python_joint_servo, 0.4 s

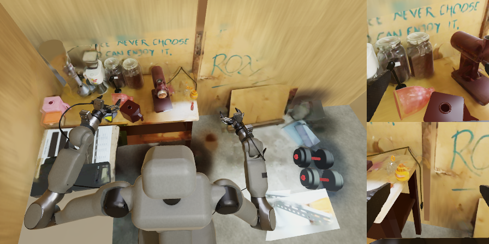R joints -76 51 53 119 42 -34 -15, 543 -331 171, 93 25 -25, 26 -97 -1, 100. L joints 82 -18 -65 -124 -85 33 -8, 544 332 313, 93 -25 -28, -26 -97 0, 100. Camera -155 -30 1235, 50 -2 -87, -3 -100 1
right.servo_j([-1.330, 0.888, 0.933, 2.075, 0.740, -0.598, -0.253])
right.gripper.move(0.100)
left.servo_j([1.438, -0.311, -1.132, -2.158, -1.475, 0.578, -0.147])
left.gripper.move(0.100)

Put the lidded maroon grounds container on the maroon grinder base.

right.servo_j([-1.314, 0.840, 0.855, 2.104, 0.777, -0.604, -0.202])
right.gripper.move(0.052)
